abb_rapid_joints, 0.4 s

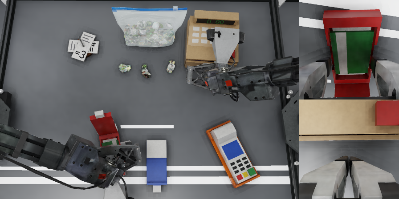R joints -12 10 40 -36 46 110, 149 -182 41, 42 -4 -91, -8 -100 1, 0. L joints -18 26 15 18 59 50, -69 93 17, 30 7 -95, -20 98 1, 51. Camera -158 -16 826, 28 1 -96, 0 -100 -1
T_ROB_R: MoveAbsJ [-12.3,9.9,39.9,-36.5,45.8,110.3], vmax, fine, tool0;
T_ROB_R: g_MoveTo 0.0;
T_ROB_L: MoveAbsJ [-18.3,26.2,15.0,17.7,59.4,49.7], vmax, fine, tool0;
T_ROB_L: g_MoveTo 51.0;

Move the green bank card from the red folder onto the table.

T_ROB_L: MoveAbsJ [-18.2,26.2,15.6,17.8,58.7,49.5], vmax, fine, tool0;
T_ROB_L: g_MoveTo 9.8;
